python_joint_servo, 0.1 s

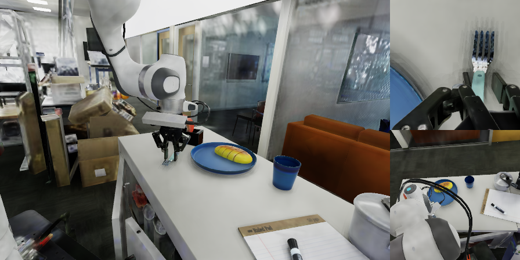R joints -6 13 5 -134 -1 148 -17, 517 -7 15, 0 1 -100, -27 96 1, 32. Camera -36 -402 349, 83 45 -32, 49 -87 5
arm.servo_j([-0.100, 0.233, 0.083, -2.341, -0.025, 2.575, -0.294])
arm.gripper.move(0.032)

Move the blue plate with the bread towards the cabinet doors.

arm.servo_j([-0.077, 0.158, 0.075, -2.343, -0.093, 2.510, -0.247])
